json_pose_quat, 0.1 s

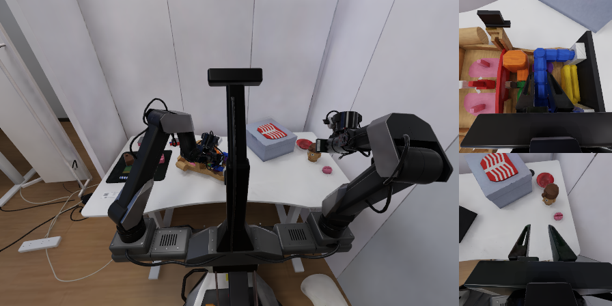R 249 -368 221, 76 -9 -65, -12 -99 0, 34. L 386 51 62, 67 -39 -64, -48 -87 2, 22. Camera -367 25 673, 79 -2 -61, -3 -100 0
{"right": {"position": [0.249, -0.368, 0.221], "rotation": [0.026, 0.905, -0.056, 0.420], "gripper": 0.034}, "left": {"position": [0.386, 0.051, 0.062], "rotation": [0.116, 0.877, -0.221, 0.410], "gripper": 0.022}}

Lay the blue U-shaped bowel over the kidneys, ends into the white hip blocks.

{"right": {"rotation": [0.025, 0.905, -0.056, 0.421], "gripper": 0.035}, "left": {"position": [0.383, 0.045, 0.061], "rotation": [0.119, 0.878, -0.223, 0.406], "gripper": 0.010}}
